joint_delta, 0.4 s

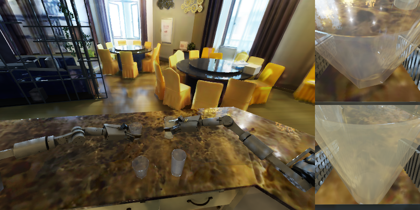R joints -60 77 76 -79 80 50 -51, 649 -52 109, 37 80 -47, 91 -42 0, 64. L joints 48 67 -40 -83 -65 19 9, 633 139 64, 48 -75 -46, -84 -54 0, 66. Torso joints 272. Base. Camera 54 3 640, 84 2 -54, 3 -100 1

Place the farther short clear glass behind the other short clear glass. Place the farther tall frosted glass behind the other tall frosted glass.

R458473513459593591396496 L484465568437362481625496 B500500500
